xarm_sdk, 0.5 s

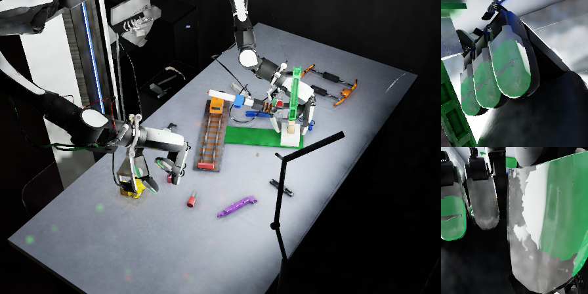R 440 -272 135, -1 0 -100, -50 -87 0, 33, tips 34 101 73, 35 43 78, 22 75 8, 38 73 -4, 53 71 -16. L 546 168 30, 35 -75 -56, 91 41 1, 51, tips 25 -111 81, 25 -34 84, 19 -74 16, 36 -73 4, 52 -73 -7. Camera 999 -866 1044, -40 59 -70, 83 56 0
right.set_servo_cartesian([440.3, -272.3, 134.9, 179.9, 0.5, -29.7])
right.set_gripper_position(297)
right.move_thumb(33.7, 101.0, 73.0)
right.move_index(34.8, 43.4, 78.3)
right.move_middle(21.7, 75.0, 8.3)
right.move_ring(38.1, 72.6, -4.4)
right.move_little(53.3, 70.8, -16.1)
left.set_servo_cartesian([546.4, 168.1, 29.8, 178.5, 55.9, 113.1])
left.set_gripper_position(459)
left.move_thumb(24.9, -110.8, 80.8)
left.move_index(25.2, -33.8, 83.6)
left.move_middle(19.1, -73.8, 16.0)
left.move_ring(35.5, -73.3, 4.2)
left.move_little(51.8, -73.2, -7.4)

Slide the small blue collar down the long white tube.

right.set_servo_cartesian([440.4, -272.4, 135.0, 180.0, 0.4, -29.7])
right.set_gripper_position(329)
right.move_thumb(33.7, 100.8, 73.0)
right.move_index(34.8, 43.8, 78.1)
left.set_servo_cartesian([544.7, 161.9, 29.9, 179.4, 56.1, 112.5])
left.set_gripper_position(392)
left.move_thumb(25.1, -111.3, 80.7)
